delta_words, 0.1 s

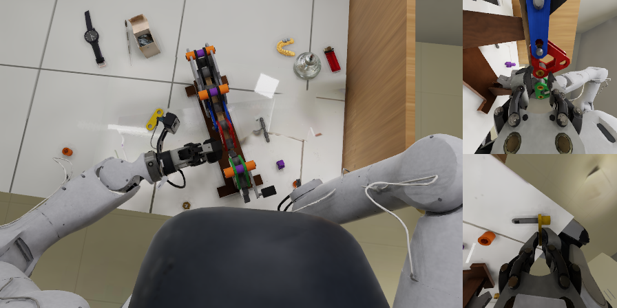R 239 1000 41, 25 97 -3, 45 -15 -88, 5. L -35 869 207, 95 0 31, 0 -100 -1, 26. Camera 1030, 0 98 21, 100 0 0

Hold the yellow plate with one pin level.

R left 1 up 8 away 1 tipaway 0 close 5 L right 0 tipaway 0
